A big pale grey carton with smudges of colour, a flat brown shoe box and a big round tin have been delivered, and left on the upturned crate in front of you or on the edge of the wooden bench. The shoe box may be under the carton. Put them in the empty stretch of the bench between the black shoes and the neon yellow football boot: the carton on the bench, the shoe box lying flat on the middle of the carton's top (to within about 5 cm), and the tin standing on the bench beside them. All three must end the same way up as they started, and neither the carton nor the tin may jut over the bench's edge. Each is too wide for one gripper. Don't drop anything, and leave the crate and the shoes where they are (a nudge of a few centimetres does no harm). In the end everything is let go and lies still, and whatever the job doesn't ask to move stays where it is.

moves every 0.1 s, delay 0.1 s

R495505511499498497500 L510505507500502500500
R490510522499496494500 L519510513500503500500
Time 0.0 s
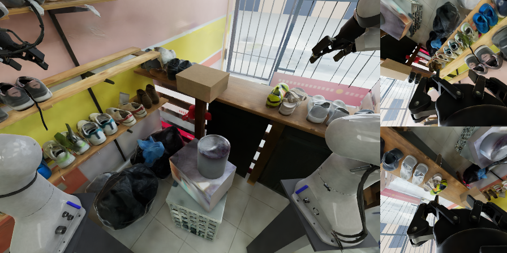C543 R624565406497589545400502491088e619516258 L361560390496588548400498495088e385516242

R485514534498493491500 L530515521500505499500
R483518543497491489500 L538518527500506498500
R483518549497490488500 L542519531500506498500
R488512541497492491500 L533514525500504498500
R488511543497491491460 L533514525500504497472
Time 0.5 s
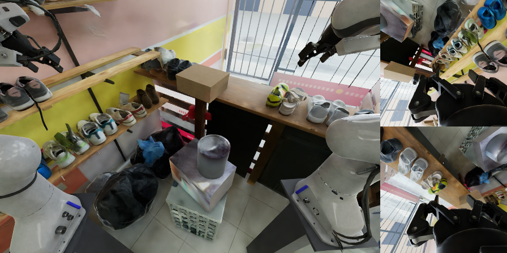C543 R619570415502590544402511483088e620507267 L370565396498588548400497502088e382512245

R487510545498489491460 L535515526500504497472
R485511549498487490460 L539516528500505497475
R488509540498490492460 L533513523500503497485
R487511542498489493460 L534514524500503497494
R487511545498488493460 L535514525500503497500
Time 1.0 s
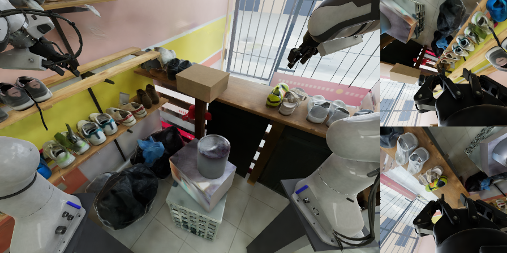C543 R615576428506591541406519472050e619497284 L381571403502588548400498508060e379505254

R485512550499486492460 L540515528500504497500
R488509542499489493466 L533511524500503497500
R487511544499488494476 L534512525500503497500
R486512546499486494486 L536512527500504497500
R484513550499484493500 L541514530500504496500
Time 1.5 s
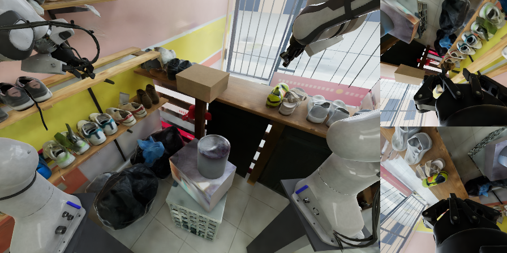C543 R610581440507591540412525459002e618492301 L392577410505587548401498514060e378500263

R488510541499487494500 L534511525500503497500
R487512544500487495500 L535512526500503497500
R486512546500485496500 L537513527500503497500
R485513550500483496500 L542515530501504496500
R488510542500487497500 L535512525500503496500
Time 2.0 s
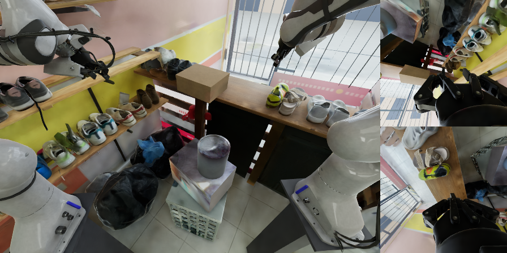C543 R605586453506592539422529445000e617490317 L403582417509587548402499520060e378494275

R488512544500487498500 L536514526500503496500
R486513546501485498500 L537514527501503497500
R483514550501483499500 L542515530501504497500
R487511541501487499500 L535512524501503497500
R486512542501486500500 L536513525501502496500
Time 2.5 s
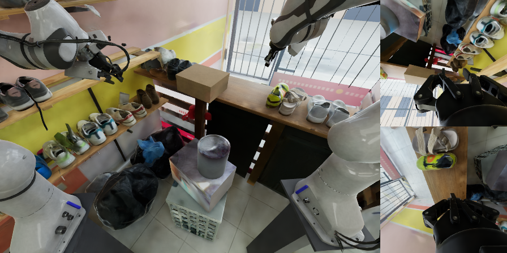C543 R601592466503592539434531432000e615492332 L415588424514586549403501526060e380491289

R485512544501485500500 L538514527501503496500
R483513547502483501500 L542516529501503496500
R487510539502487501500 L535513524501503497500
R486511540502487501500 L536514525501503497500
R484512542503485501500 L537515527502503496500
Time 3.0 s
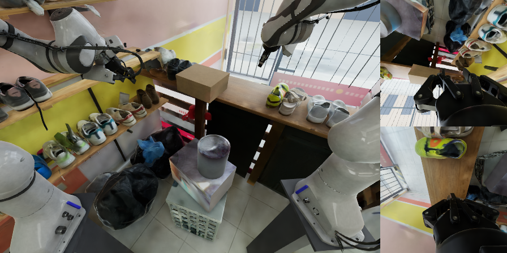C543 R597597477496592539445531422000e614495344 L425593430517585549405502531060e382490301

R481513546503483502500 L542516529502503496500
R486510538503487502500 L534513524502503497500
R487511540503487503500 L535515525502503497500
R486512541504486504500 L537515526502503497500
R484513544504484504500 L542517529503504497500
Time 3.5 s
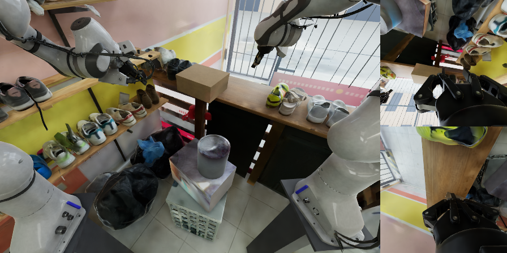C543 R592603487489592538458531414000e612500355 L436599437521584550406503535060e386491313

R488509537504488504500 L534513524502503497500
R487510538504487504500 L536515525502503497500
R485511538505486505500 L537515526503504497500
R482512541505484506500 L542516528504505497500
R486509534504488505500 L534513523503504498500
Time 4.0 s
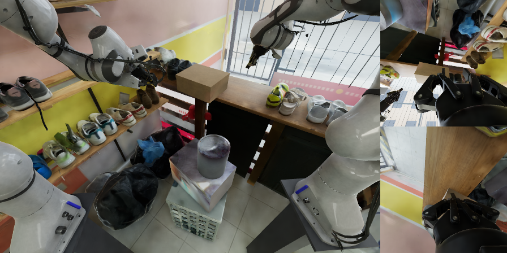C543 R586608499478590538474532409000e614507366 L448605444526582550408505539060e391495326

R486510534505488506500 L535515525503504498500
R484511534505487507500 L536515527504505499500
R481512536505485508500 L540517530505505498500
R486508531504488507500 L532514525504504499500
R485509531505488507500 L533516526504504499500
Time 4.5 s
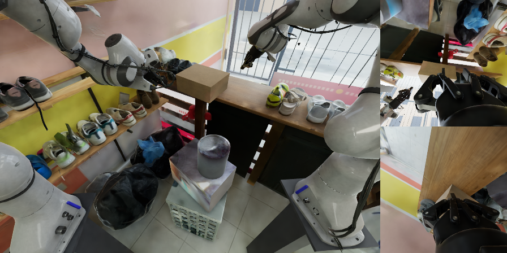C543 R581614508467586538486535407000e617515376 L461611451531580551411506544060e397500337

R483510531505487508500 L535516527505504499500
R480511532506485509500 L540517530506504498500
R485508527505488508500 L532513524505503498500
R485509528506489509500 L534515525505504498500
R483509528506488509500 L535515527506504498500
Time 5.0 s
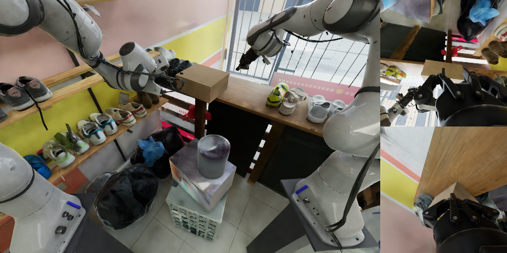C543 R576620516456582536498539408000e621525384 L472618457535577553413506549060e403508346

R479510529507486510500 L540517530506505498500
R484507524506489509500 L533513525505504499500
R484508525507489510500 L534515526506504499500
R483509524507489511500 L536515527507504499500
R480509525508487512500 L541517529508505498500
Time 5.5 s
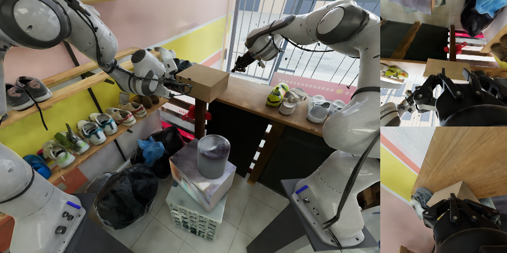C543 R570625521446577534506544410000e624535390 L482623462538575554415506552060e408515353

R485506522507491510500 L533513524507504499500
R485507522508491510500 L534515526507505499500
R483508520509490511500 L536515527508505499500
R480508519509489511500 L538515529508505499500
R485506518508491510500 L533513525507504499500
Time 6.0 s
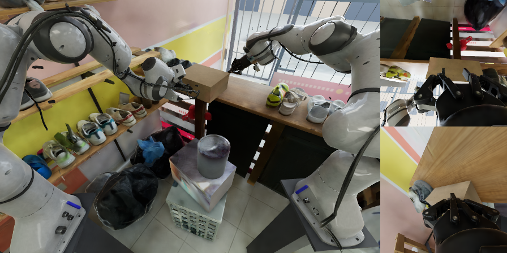C543 R564630526435569532513551415000e626548395 L493629468542571556417505556060e414526360

R488505517507493510500 L531512523507504499500
R489503515507494509500 L527510521507503499500
R489501513507494508500 L525507520507503499500
R490500511506495507500 L522506518507503499500
R491499510505496506500 L520504516506503499500
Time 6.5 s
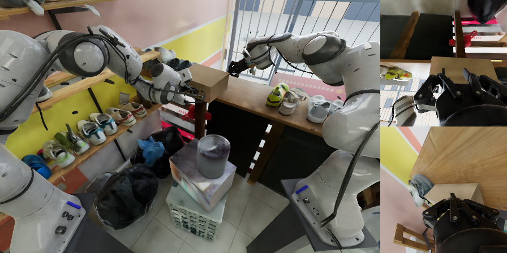C543 R559634529426560529516559421000e625561398 L503635474546567558420503559060e419537364

R492499510505496505500 L517503514505502499500
R492498509505497505500 L515502513505502500500
R493498508505497504500 L514501512505502500500
R493498508504497504500 L514501511504502500500
R493498507504497504500 L514501510504502500500
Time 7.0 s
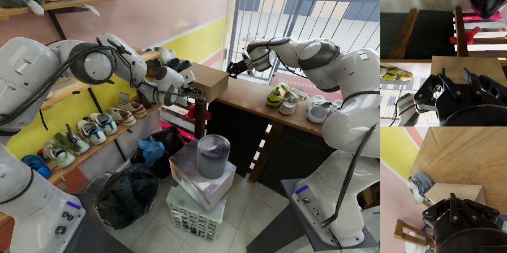C543 R557636530422556528517562423000e624566398 L507637477547565560421502561060e421543365

R495497507504498504500 L511500509504502500500
R496496506503498503500 L509499507503502500500
R498495505503499502500 L506498506503501500500
R498494505502499502500 L505497505
R498494505 L505497504
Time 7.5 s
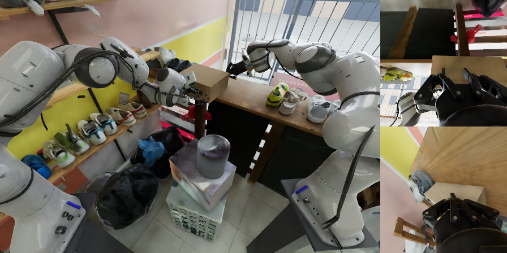C543 R556637531421554528517563424000e622570399 L509638478548564560421501561060e422546366

R498495504 L505496504
R498496504 L504497503
R499498502 L503498502
hold
hold
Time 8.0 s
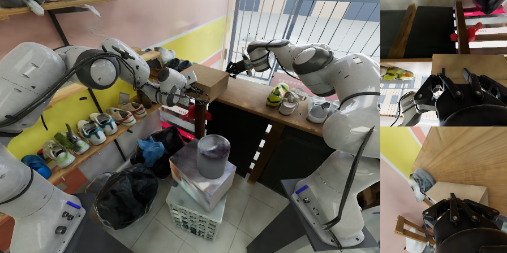C543 R555635532420553528516565425000e621571399 L511637479548563561421500562060e423547366

hold
hold
hold
R493499491 L508500511
R487499482 L517500522
R479501474499498500500 L519497523500500499500
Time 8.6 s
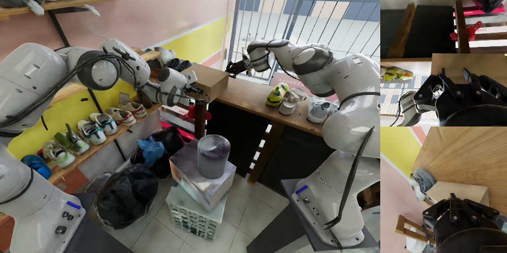C543 R554635532419551528516565426000e621571399 L511637480548562562422500562060e424548366

R476501468497495500500 L518494520501500499500
R486500464495494498500 L519492510502500498500
R494499462493494496500 L522491503502501498500
R504499454491493493500 L529491496501500497500
R511500448489492490500 L535491491501500497500
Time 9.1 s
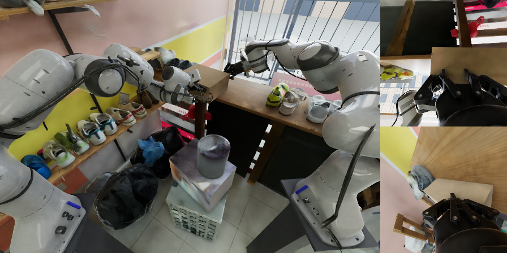C543 R551635528419551527516565426000e624566398 L516636484549561562422498563060e426553366

R520501441486492487500 L543490485501499496500
R527501436484492485500 L548490481501499496500
R532502432482492484500 L552490478500499495500
R535502430481492483500 L554489478500499495500
R537503430481493483500 L553489478501499495500
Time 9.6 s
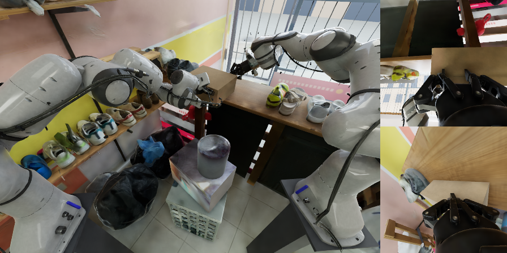C543 R564635520425563519526556421000e630555396 L530636475550560562424497565061e434555360

R537503430480493483500 L552489479501499496500
R538503431480494484500 L551489480501498496500
R538503431480494484500 L551489480500498495500
R538504431480494484500 L550488481501499495500
R539504431480495484500 L549488481501499495500
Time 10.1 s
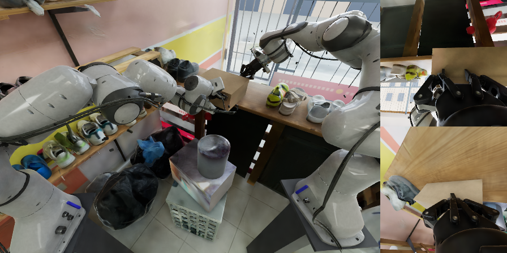C543 R581635508436576506538539416000e634543392 L547637462552559562424498566061e444560350

R536503434481495485500 L544489484501499496500
R533503437482496487500 L541488486501498496500
R526503443484497489500 L533488491500498496500
R519502448485497491500 L526489495500498496500
R513502461489499493500 L514492500499498497500
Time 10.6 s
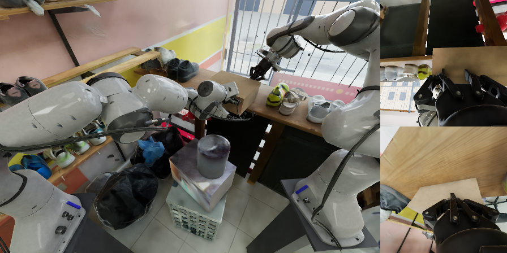C543 R595635497447584493545522414000e636537389 L562637452553558561425498566061e450567343

R509502471493500494500 L505496504498498498500
R509501481496502495500 L498500506497497499500
R513501488498502495500 L494504506496497500500
R512501488498503495500 L494504506497497499500
R511501488498502495500 L494504506497497499500
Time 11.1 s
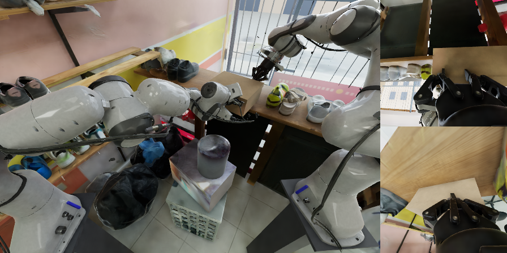C543 R598635495449585491546519413000e636536388 L565637450553558561426498567061e451568342

R511501488498502495500 L494504506497497499500
R511502488497502495500 L494504506497497499500
R511502488497502495500 L494504506497497499500
R511502488497502495500 L494504506497497499500
R509502488498502496500 L494503506497497499500
R507502489498501497500 L495503505497497500500
R503503491 L496501505
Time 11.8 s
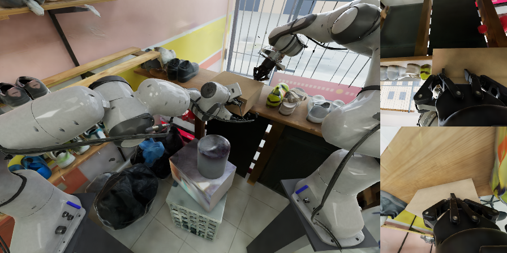C543 R600635494451587491546517413000e636535388 L564637450553559561425499566061e451569342

R500503494 L498500504
R498503496 L499499503
R497503497 L499499502
R497503498 L499499502
R497503499 L499499502
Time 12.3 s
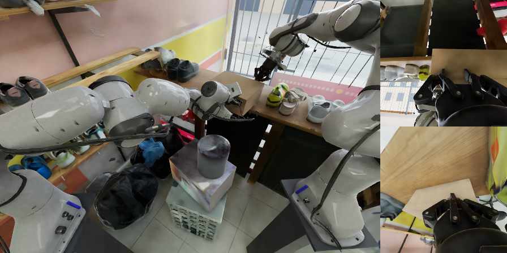C543 R602635492453588491545515412000e636533386 L563638451552560561424500565061e451569342

R498502499 L499499502
R498502499
R498502500
R498502500
R498502500
R498502500
R498501500
R498501500
R498501500
R498501500
R498501500
R504497507 L493499491
R509493514 L485499482
R515481512500502500500 L479500474500502501500
R520470509500504500500 L475502466497503504500
R522460501501506499500 L474503457495505507500
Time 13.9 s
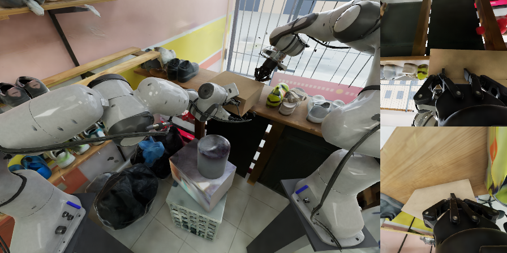C543 R602635492453587489545514412000e636532386 L560638451552558562423500564061e451566341

R523452492502508498500 L474503450494507509500
R522447484502508498500 L473502446494509509500
R516455484502507498500 L478501450495508508500
R511462475502507498500 L476501450495509508500
R506468468502508497500 L475501448496509508500
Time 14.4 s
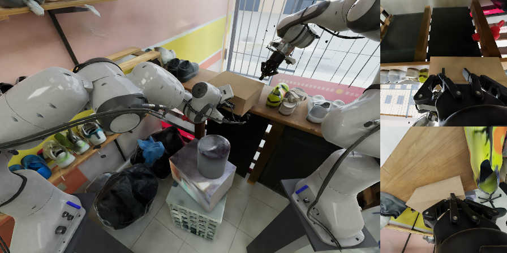C543 R608623487455589491541512410000e637523379 L552639445550564559425499566061e449553340

R504471463503509497500 L473502445495510508500
R505475471504508497500 L477501450496509507500
R503478469504508496500 L476499449496510506500
R500482467504509495500 L475498448496511506500
R497484463505509495500 L473498445496512507500
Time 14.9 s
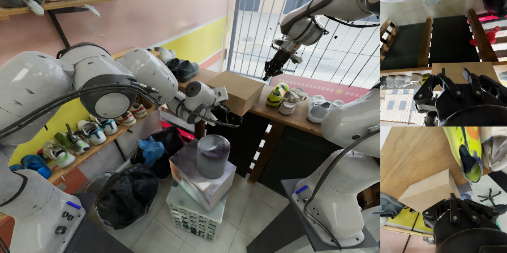C543 R608618473458590491537508407000e634510368 L544640437549568554428497569061e446542340

R498485471505508496500 L477497450497511506500
R497487470505508495500 L477496448497511506500
R496489470505508495500 L476496445497511505500
R493492467505508494500 L474497443496512505500
R495491476505507495500 L478497448497511505500
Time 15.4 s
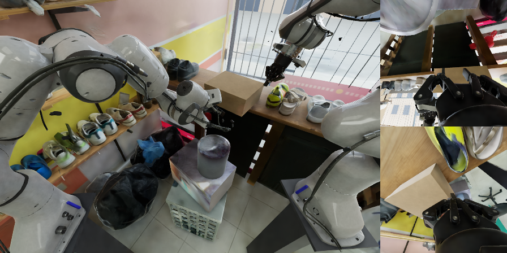C543 R604618457462592492532505405000e628501356 L536641430549572549432497574061e441534341

R493492476505508494500 L477496448497511505500
R491494476506508494500 L476495446498512505500
R487496474506508494500 L474495443497513505500
R488495481506507495500 L478495448498512504500
R487496481506506495500 L477495448498512504500
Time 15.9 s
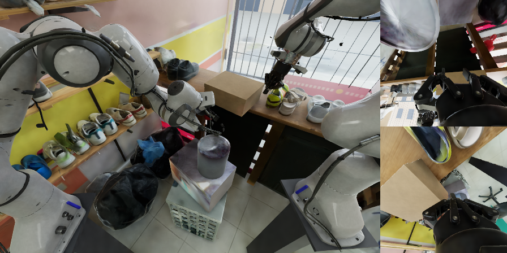C543 R599622442469595493527502404000e621495346 L528642422549576543437497578061e435526342

R486497481506507495500 L476495446498512504500
R483500479506507494500 L474496443498513504500
R486498486506506495500 L478495447499512504500
R484499486506506495500 L477495447499512504500
R482501486505506496500 L477496445499512504500
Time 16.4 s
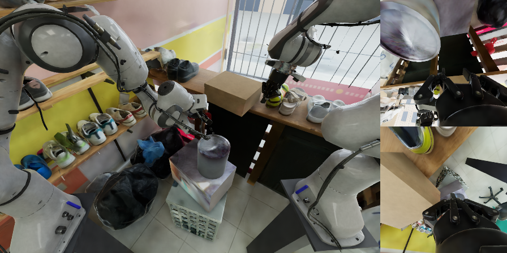C543 R594627429475597494523500403000e615493337 L520643414549578538442497581061e428521343

R479504484505506496500 L475497443499513503500
R481501491505505497500 L479496448499512503500
R480503491506505497500 L477497448499512503500
R478505491506506497500 L477498446499512503500
R475509488505506497500 L476499443499513503500
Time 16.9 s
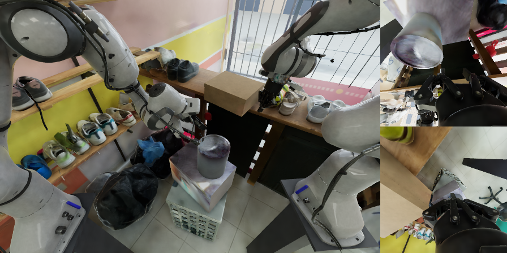C543 R588633417480598493519497402000e611492333 L513644406549580533447498585061e423517343

R477505494505505498500 L480498448499512503500
R476507495505505499500 L480500448499512503500
R474509495505505500500 L480502447500512503500
R470513493505506500500 L479505444500512503500
R472510498504505501500 L483503448500511503500
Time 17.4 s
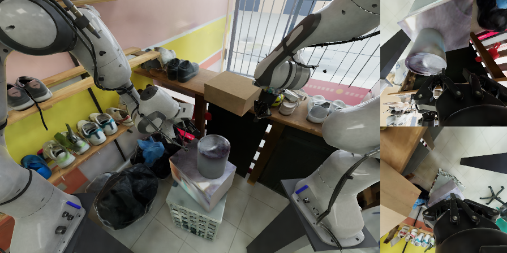C543 R581640406485599493515496401000e609492332 L506647398549582529452498588061e420514343

R469513498503505502500 L486506448499511503500
R467516499503505503500 L488509448499512503500
R463521498503505504500 L489513447499512503500
R466517501503504504500 L491511452500511502500
R464520502502505505500 L496516454500511502500
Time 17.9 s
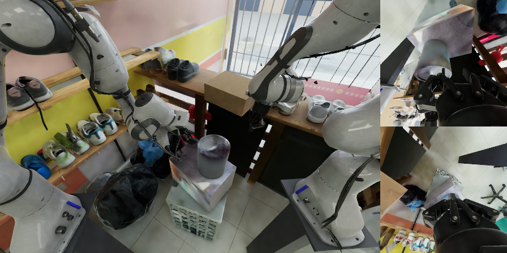C543 R574648397486599493512495401000e608493337 L501652389548584525456499590061e420514343

R463522502501505506500 L501522455499512502500
R461525502501505507500 L504526455499512502500
R464522504501504506500 L505523459499511502500
R465521507501504507500 L509521463500510501500
R468518510501504507500 L512517468500510501500
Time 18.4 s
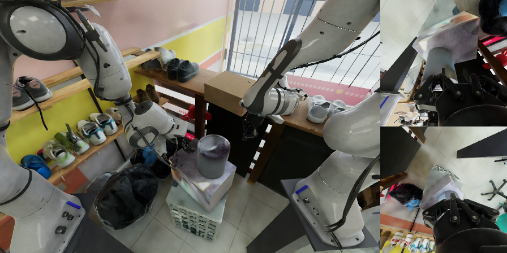C543 R566658390482598491509492401000e609497349 L499660382546586520460500592061e423518345

R470516514502504507500 L512515471500509501500
R470513516502504507500 L511513473500509501500
R471510518502503506500 L510511474501509501500
R472507520502503506500 L509509474501509501500
R474505521503503506500 L508507473501508501500
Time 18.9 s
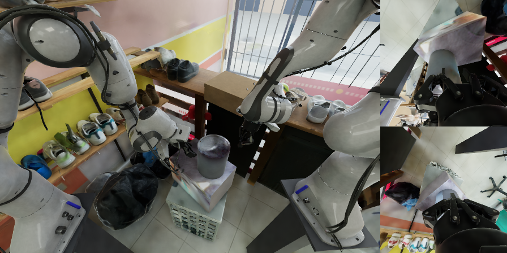C543 R562664386478597488507490401000e610502359 L501666380546587518462501593061e426522346

R476504522503503505500 L507506474501508501500
R477504521503503505500 L506506474501508501500
R477504521503503505500 L506506475501508501500
R478503522504503505500 L505504475501507501500
R480501523504503504500 L505502476501507501500
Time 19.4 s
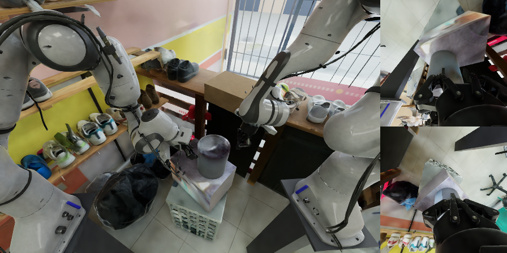C543 R559667385476596487507489401000e611505364 L503668379546587517463501593061e428524347

R482499524504502504500 L504501476501507501500
R483497525504502503500 L503499476501507501500
R484496525504502503500 L502499476501507501500
R484496525504502503500 L502499476501507501500
R487497521503502503500 L501499478500506501500
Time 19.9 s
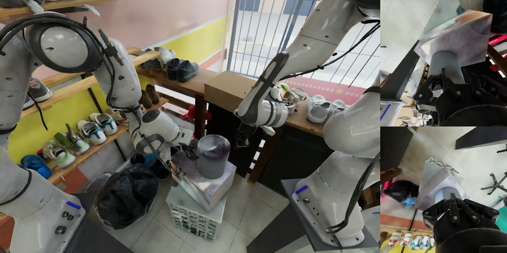C543 R557668386475596489506490401000e611507366 L504669378546587516465501594061e429525347

R491499513 L499498484500504501500
R495500506 L497497491
L497495497
L497495500
R502500499 L498495501
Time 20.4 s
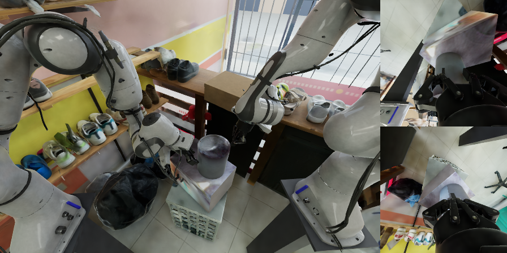C543 R554667391472596491505492400000e611508368 L504670373546588514470500595061e430524345

R502499499 L499496501
R502499499 L499498501
R502499499
R502499499
R502499499 L499502501
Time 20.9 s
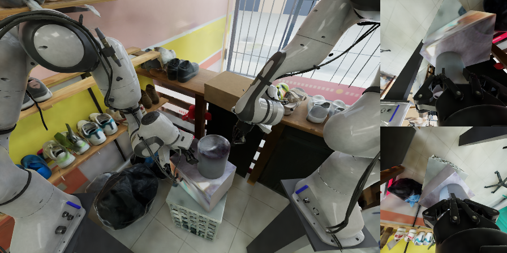C543 R554667391472596491505492400000e611508368 L504668373546588515470500595061e429523345

R502499499
R502499499
R502499499
R502499499 L501501499
L501501499
L501501499
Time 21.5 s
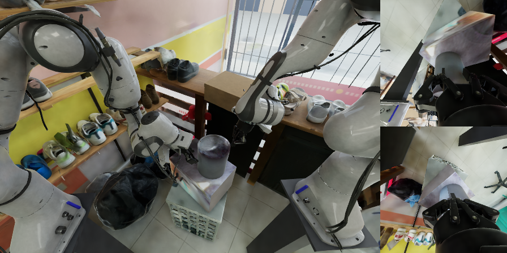C543 R554667391472596491505492400000e611508368 L503668373546588515469500595061e429523345

hold
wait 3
R489499496 L513500505
R477500492 L524500509
R467498488500499501500 L536492513502500496500
R460497486499497502500 L543485516503499493500
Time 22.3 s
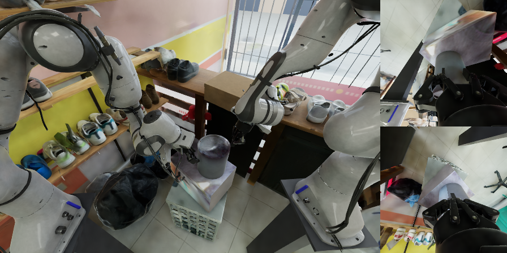C543 R552667389472596491505492400000e611508367 L506668374546588515470500595061e429523345

R462490490500498503500 L537478515503499492500
R462484493502498504500 L540467516504500490500
R457473500505498505500 L536457521504500490500
R452463508508498506500 L531448525505501490500
R444454521512498508500 L524438533505501489500
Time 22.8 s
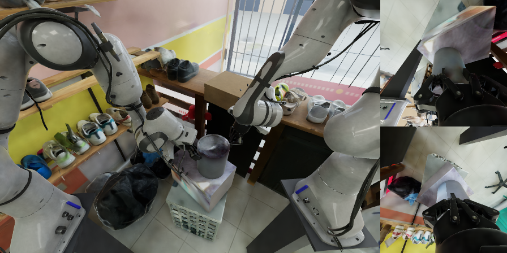C543 R549664388472596493506495400000e608506365 L507666377546588515468500595061e427523346

R437448529514498509500 L519430541506501488500
R500500500500500500500 L500500500500500500500
R500500500500500500500 L500500500
R504508491496500499500 L502506496
R499506494 L503505496
